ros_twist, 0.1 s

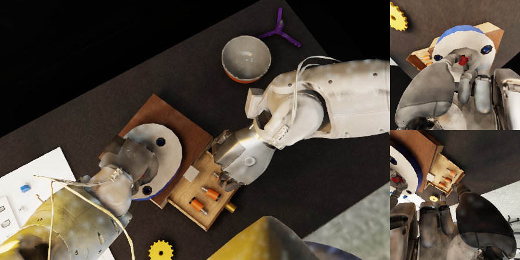R 328 -117 157, 23 11 -97, 15 -99 -7, 28, tips -44 -75 195, -40 -113 198, -22 -78 99, -2 -81 93, 16 -87 81. L 438 46 104, 10 5 -99, 79 -61 5, 16, tips -40 83 188, -40 112 194, -20 79 100, 0 81 94, 18 85 83. Camera 222 31 955, 26 -15 -95, -50 -86 0

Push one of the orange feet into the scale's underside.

right_twist: {linear: {x: 0.000, y: 0.000, z: 0.000}, angular: {x: 0.00, y: 0.00, z: 0.00}}
right_gripper: {position: 0.027}
right_thumb: {thumb_x: 0.000, thumb_y: 0.000, thumb_z: 0.000}
right_index: {index_x: 0.000, index_y: 0.000, index_z: 0.000}
right_middle: {middle_x: 0.000, middle_y: 0.000, middle_z: 0.000}
right_ring: {ring_x: 0.000, ring_y: 0.000, ring_z: 0.000}
right_little: {little_x: 0.000, little_y: 0.000, little_z: 0.000}
left_twist: {linear: {x: 0.001, y: -0.003, z: -0.016}, angular: {x: 0.00, y: -0.04, z: -0.72}}
left_gripper: {position: 0.000}
left_thumb: {thumb_x: 0.000, thumb_y: 0.000, thumb_z: 0.000}
left_index: {index_x: 0.000, index_y: 0.000, index_z: 0.000}
left_middle: {middle_x: 0.000, middle_y: 0.000, middle_z: 0.000}
left_ring: {ring_x: 0.000, ring_y: 0.000, ring_z: 0.000}
left_little: {little_x: 0.000, little_y: 0.000, little_z: 0.000}
